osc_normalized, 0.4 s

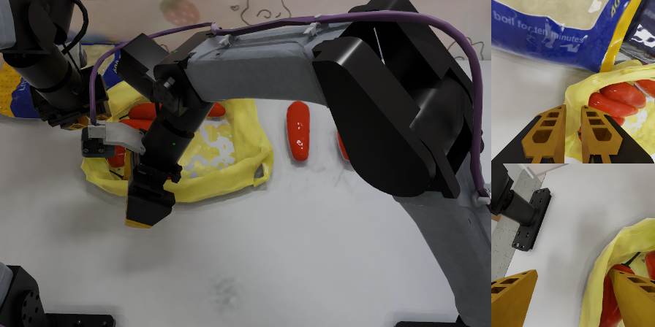R 191 179 54, -46 54 -70, 89 27 -37, 93. L 331 266 61, 23 -5 -97, 35 -93 13, 15. Camera -81 5 570, 54 2 -84, 2 -100 -1

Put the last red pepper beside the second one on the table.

[0.017, -0.020, -0.002, 0.004, 0.001, -0.002, -0.99, 0.000, 0.000, 0.000, 0.000, 0.000, 0.000, 0.81]
